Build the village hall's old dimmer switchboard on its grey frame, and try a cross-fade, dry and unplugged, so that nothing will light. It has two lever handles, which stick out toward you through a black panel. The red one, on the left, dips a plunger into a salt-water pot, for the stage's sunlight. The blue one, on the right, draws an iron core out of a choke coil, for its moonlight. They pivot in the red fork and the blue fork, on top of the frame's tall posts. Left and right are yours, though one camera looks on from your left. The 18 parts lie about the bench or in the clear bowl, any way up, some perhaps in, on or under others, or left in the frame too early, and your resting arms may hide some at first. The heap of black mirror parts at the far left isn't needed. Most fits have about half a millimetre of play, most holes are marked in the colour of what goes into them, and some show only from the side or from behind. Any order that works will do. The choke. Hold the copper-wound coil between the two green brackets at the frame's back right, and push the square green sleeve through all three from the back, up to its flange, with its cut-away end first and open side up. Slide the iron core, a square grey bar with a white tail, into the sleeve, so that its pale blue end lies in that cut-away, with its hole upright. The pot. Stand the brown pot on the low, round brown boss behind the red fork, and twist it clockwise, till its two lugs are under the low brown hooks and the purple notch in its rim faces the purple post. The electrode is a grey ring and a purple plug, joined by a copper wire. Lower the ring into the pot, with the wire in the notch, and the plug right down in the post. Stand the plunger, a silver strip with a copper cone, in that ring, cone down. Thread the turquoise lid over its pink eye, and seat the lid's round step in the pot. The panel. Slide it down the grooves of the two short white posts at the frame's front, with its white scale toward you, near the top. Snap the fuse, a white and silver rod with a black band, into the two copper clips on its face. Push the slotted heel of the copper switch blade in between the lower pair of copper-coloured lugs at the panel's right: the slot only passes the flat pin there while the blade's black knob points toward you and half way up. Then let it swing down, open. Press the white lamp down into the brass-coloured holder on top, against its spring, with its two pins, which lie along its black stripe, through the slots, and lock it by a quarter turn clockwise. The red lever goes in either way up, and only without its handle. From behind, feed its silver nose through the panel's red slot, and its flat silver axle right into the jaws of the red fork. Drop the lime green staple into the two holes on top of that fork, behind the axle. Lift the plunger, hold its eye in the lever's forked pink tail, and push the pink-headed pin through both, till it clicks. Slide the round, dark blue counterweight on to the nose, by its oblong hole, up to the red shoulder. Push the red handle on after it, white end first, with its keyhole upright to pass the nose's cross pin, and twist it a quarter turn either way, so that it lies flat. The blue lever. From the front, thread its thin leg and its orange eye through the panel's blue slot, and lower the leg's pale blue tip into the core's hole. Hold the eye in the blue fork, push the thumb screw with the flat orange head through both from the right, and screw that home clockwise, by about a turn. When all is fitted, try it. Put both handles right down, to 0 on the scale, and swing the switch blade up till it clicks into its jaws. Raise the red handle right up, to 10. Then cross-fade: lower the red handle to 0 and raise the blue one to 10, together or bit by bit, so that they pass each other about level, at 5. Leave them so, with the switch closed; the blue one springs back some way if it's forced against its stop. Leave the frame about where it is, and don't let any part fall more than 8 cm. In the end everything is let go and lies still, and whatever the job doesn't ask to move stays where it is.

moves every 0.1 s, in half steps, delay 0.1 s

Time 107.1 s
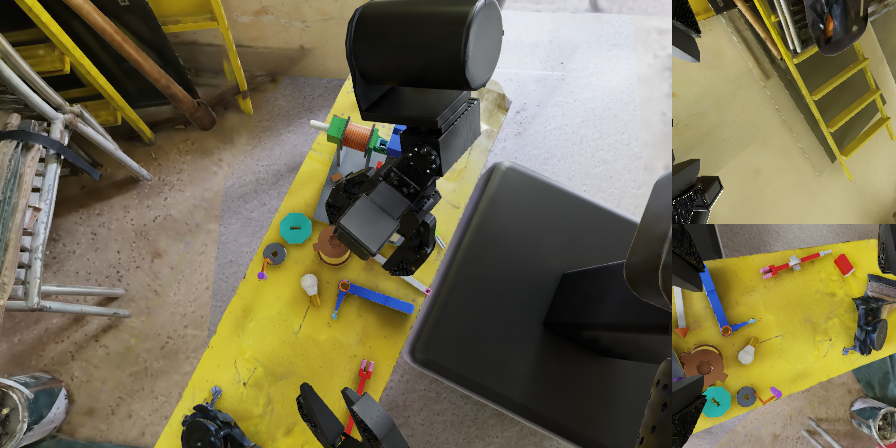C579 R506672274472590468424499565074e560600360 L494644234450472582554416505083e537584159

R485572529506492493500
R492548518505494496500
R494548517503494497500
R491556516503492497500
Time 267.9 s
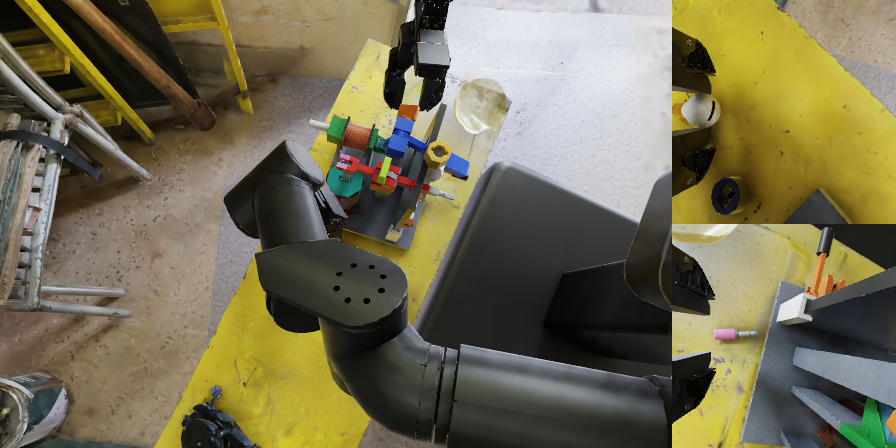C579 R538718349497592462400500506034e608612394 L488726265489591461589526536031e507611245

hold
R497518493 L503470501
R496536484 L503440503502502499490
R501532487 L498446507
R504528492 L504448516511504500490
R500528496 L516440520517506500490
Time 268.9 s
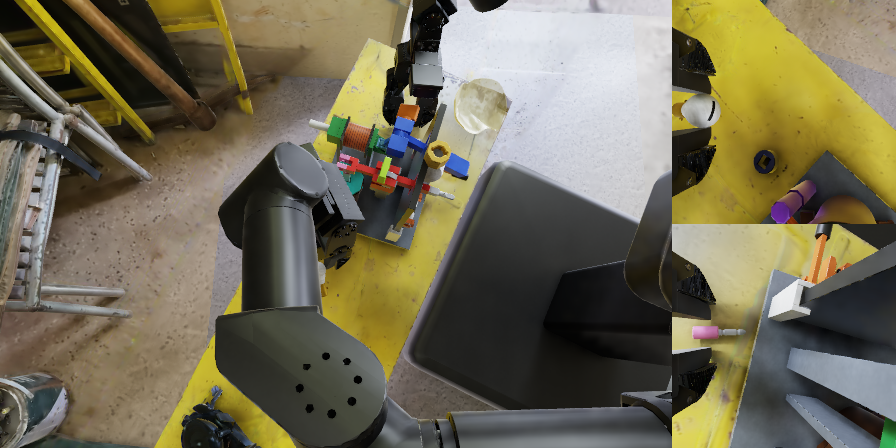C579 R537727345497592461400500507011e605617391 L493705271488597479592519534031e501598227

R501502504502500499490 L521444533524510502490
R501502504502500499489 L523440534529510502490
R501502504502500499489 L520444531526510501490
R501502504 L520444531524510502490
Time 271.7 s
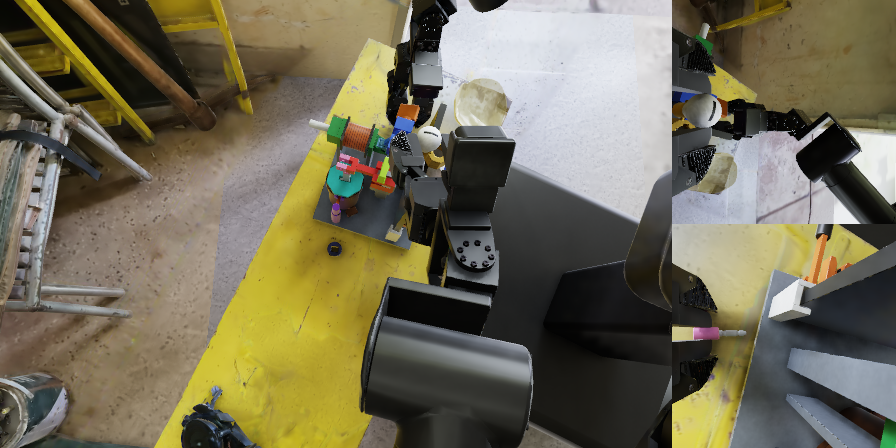C579 R537727345497592461400500507011e605617391 L531645307502557582600500498031e520592173

L522504502506504498490
L517500504506504500490
L514502503
L513502501504502500490
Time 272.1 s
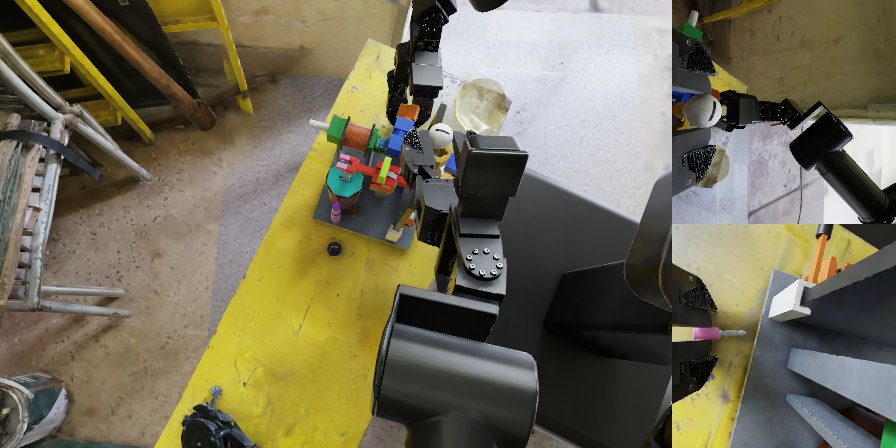C579 R537727345497592461400500507011e605617391 L535645308504554584600500496031e521593172

L514500503
L514500503504502500490
L512498504
L509500501
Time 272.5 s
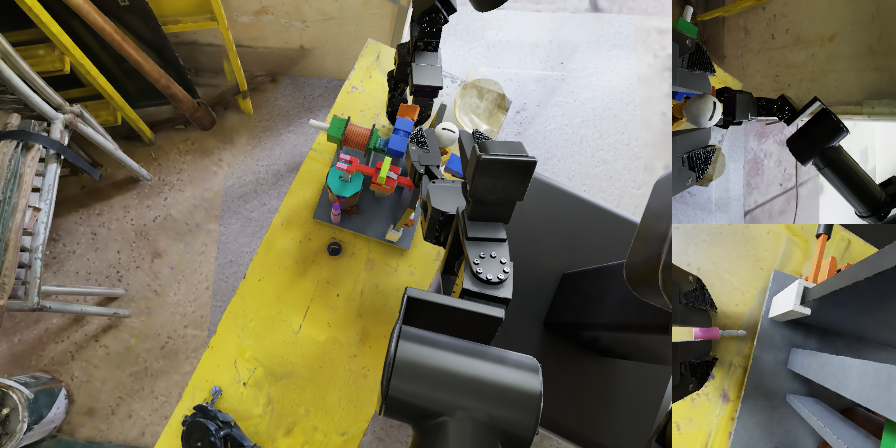C579 R537727345497592461400500507011e605617391 L537646308504551586600501495031e522594172

hold
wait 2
L502508499502500499490
L502520499
L501524497
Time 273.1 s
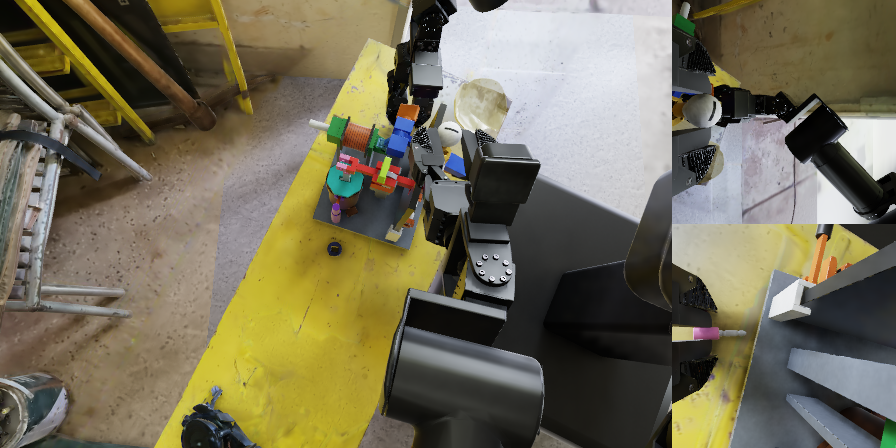C579 R537727345497592461400500507011e605617391 L538646308504550586600501494031e522595171

L499520498
L500518500
L502520499
L502520499
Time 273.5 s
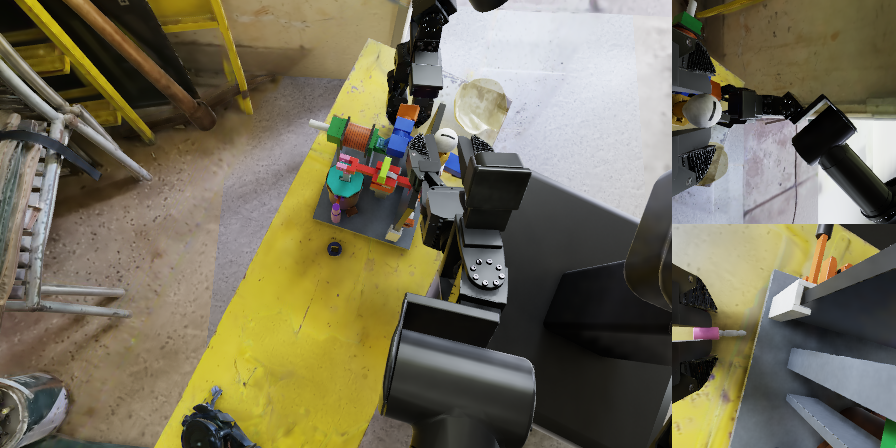C579 R537727345497592461400500507011e605617391 L537650308504550586600501495031e522596171

L502516499
L502514499
L502510499
L502512499497500499490
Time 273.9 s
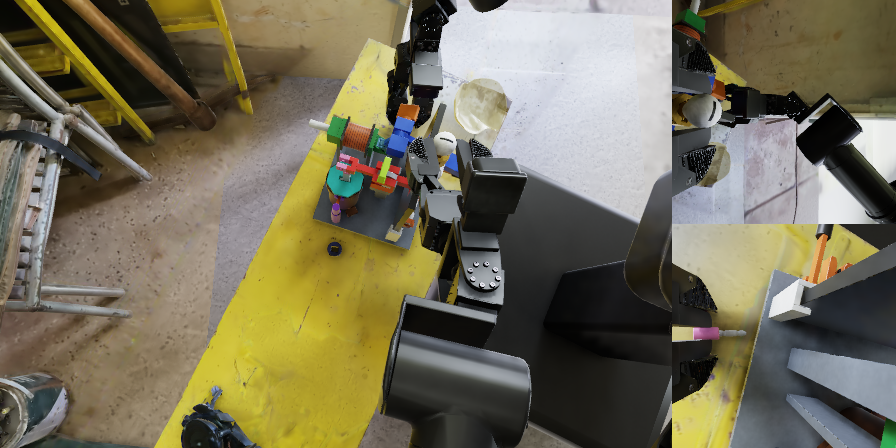C579 R537727345497592461400500507011e605617391 L538653308504550586600501495031e522597171

L499514498
L501516497
L501516497
L501514497
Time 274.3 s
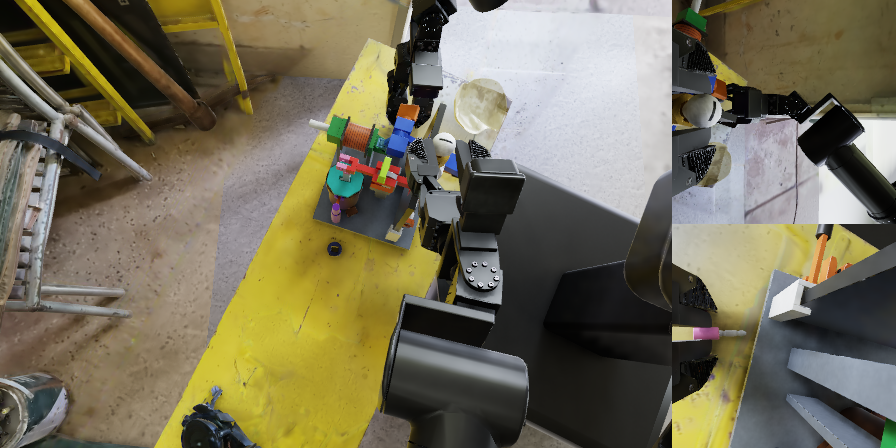C579 R537727345497592461400500507011e605617392 L538654308504550587600501495031e522598172

L500514496
L502514495
L502514495
L502514495
L502514495
L502514495
L502514495
L502514495
L502514495
L502514495
L502514495
L502514495
R499470503 L502514495495506498490
R499442503 L500514496495510498490
R492442495 L498512494495508498490
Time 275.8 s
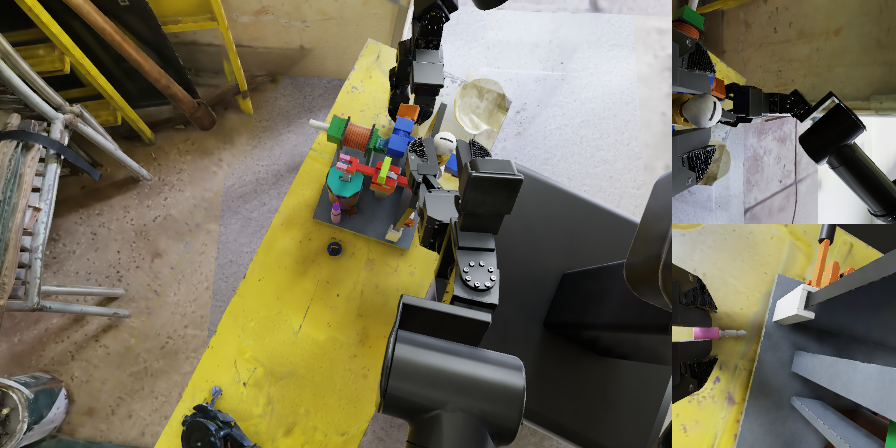C579 R538725347498593463400501507011e606616392 L538654308507550587600500492031e522598172

R482438487495502498490 L498512494496508500490
R483430494495506491490 L499512496496508500490
R471420498495508493490 L499512496496508500490
R468422499495508491490 L499512496496508500490
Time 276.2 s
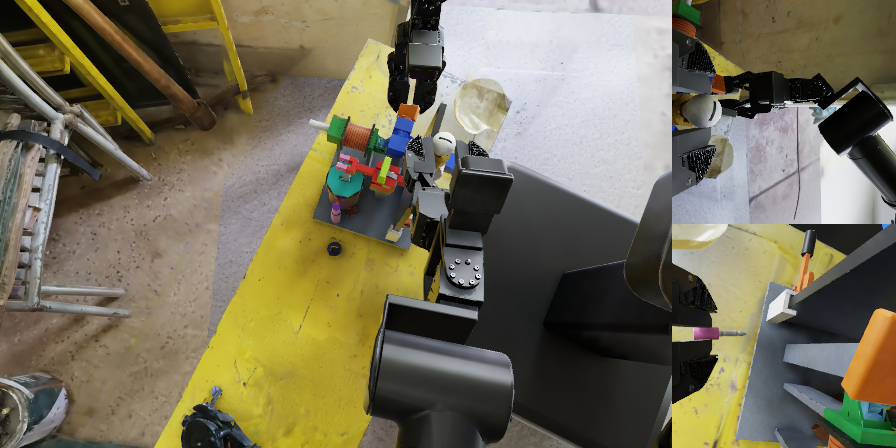C579 R536713347501593462401506510011e606611394 L538654308512550586599500486031e522597172

R468422499493508488490 L498512494496508500490
R462422501495510487490e477488496 L499512496496508500490
R471446502496508495490e486496497 L499512496496506500490
R471446498496508495490 L499512496496508500490
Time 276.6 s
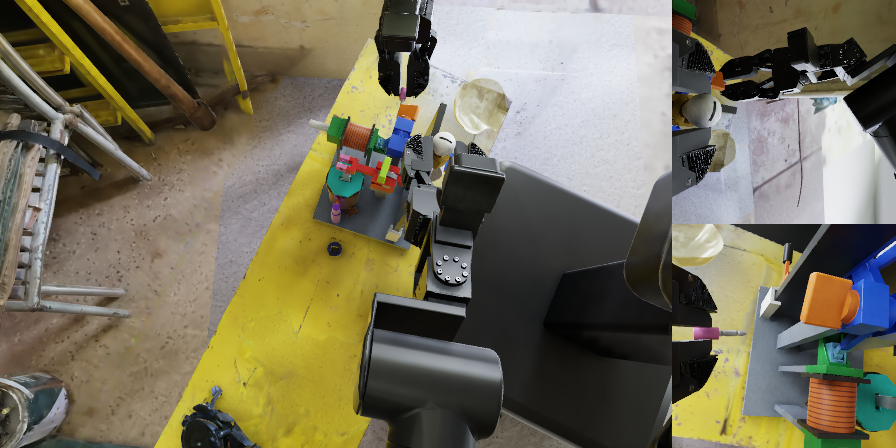C579 R531700349507591460402515516011e602607394 L538654308517550585598499481031e521597172

R477438500495508487490 L499512496496510500490
R460420502495510487490 L499512496498510501490
R471446502495508493490 L498512494498506501490
R473446502495506493490 L499512496497508499490
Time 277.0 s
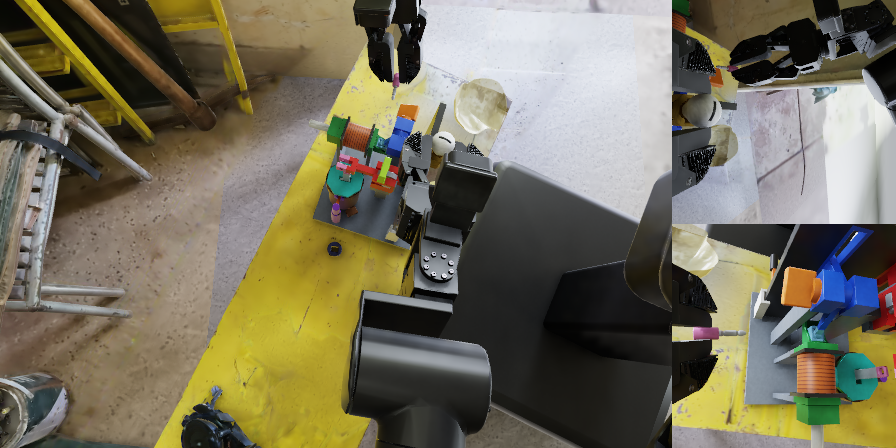C579 R527689350513590458405524522011e597604393 L538654308522550584597500475031e520597173

R477440500495508487490 L500512496496510500490
R467432502496508491490 L499512496496510500490
R473444502495508493490 L499512496496508500490
R484468497497504497490e490498495 L497512497
